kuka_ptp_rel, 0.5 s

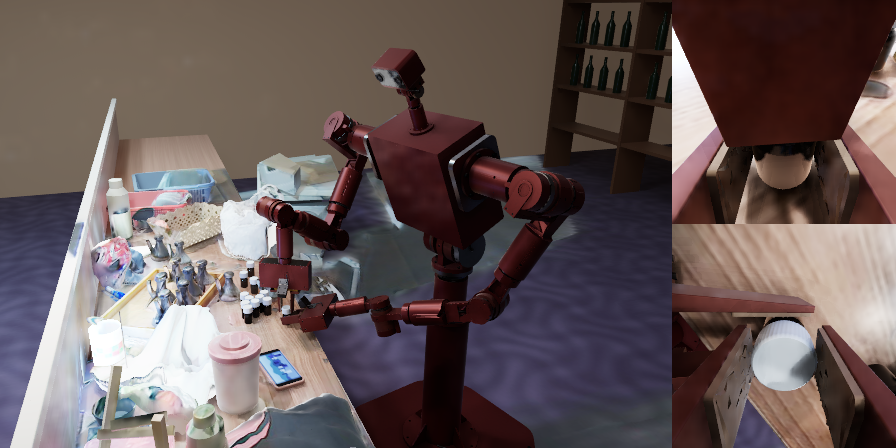R joints 150 -105 -96 -83 -10 122 -38, 478 -171 56, 1 0 -100, 72 -69 0, 26. L joints 51 110 -23 -47 82 17 -94, 476 -170 20, 63 -72 -31, -75 -66 0, 24. Base. Camera 1199 1179 865, -52 -78 -34, -83 55 0

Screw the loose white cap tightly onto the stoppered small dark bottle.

R: PTP_REL {A1 -0.34, A2 -0.97, A3 1.11, A4 0.00, A5 -1.93, A6 -0.36, A7 3.75}
R: GRIP(14.2)
L: PTP_REL {A1 0.00, A2 0.01, A3 0.00, A4 0.02, A5 0.00, A6 -0.04, A7 0.15}
L: GRIP(11.7)
